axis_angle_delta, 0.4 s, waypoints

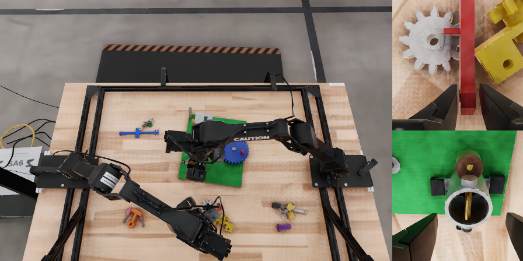R 16 35 100, 5 18 -98, -99 13 -2, 52. L -179 7 24, 28 -22 -93, -81 -58 -10, 15. Camera -306 25 1042, 42 0 -91, 0 -100 -1

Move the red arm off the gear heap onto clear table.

right rotation: -1.00 0.01 0.02 0.1; gripper: 5.2
left position: 0.2 -0.1 -0.6; rotation: 0.72 -0.63 0.28 0.2; gripper: 1.2
